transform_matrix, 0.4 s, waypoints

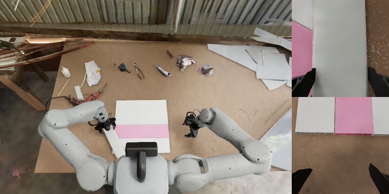R 301 -285 143, 0 39 -92, 100 1 1, 81. L 320 233 65, -24 -14 -96, -49 87 0, 69. Camera -91 -15 1292, 49 -1 -87, -1 -100 1
right matrix: -0.011 1.000 0.004 0.301 0.921 0.008 0.390 -0.285 0.390 0.008 -0.921 0.143; gripper: 0.081
left matrix: -0.837 -0.492 -0.241 0.320 -0.472 0.871 -0.138 0.233 0.278 -0.002 -0.961 0.065; gripper: 0.069

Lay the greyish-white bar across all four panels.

right gripper: 0.082
left matrix: -0.944 -0.184 -0.273 0.364 -0.176 0.983 -0.055 0.089 0.279 -0.003 -0.960 0.063; gripper: 0.050
